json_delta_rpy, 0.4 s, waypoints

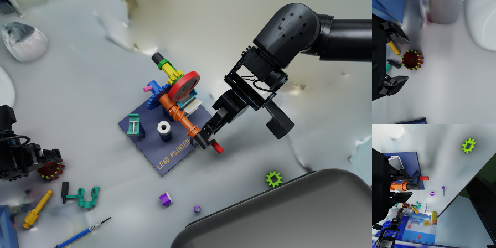R 304 -77 173, -22 60 -77, -27 72 64, 32. L 399 374 65, -1 -1 -100, 2 -100 1, 87. Camera 164 42 907, 23 -9 -97, -36 -93 0

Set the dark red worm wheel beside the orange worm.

{"right": {"position": {"x": -0.1, "y": 0.8, "z": 0.0}, "rotation": {"roll": 0.0, "pitch": 0.3, "yaw": -0.1}}, "left": {"position": {"x": 0.0, "y": 0.0, "z": -6.0}, "rotation": {"roll": -0.2, "pitch": 0.0, "yaw": -0.6}, "grip": 0.82}}
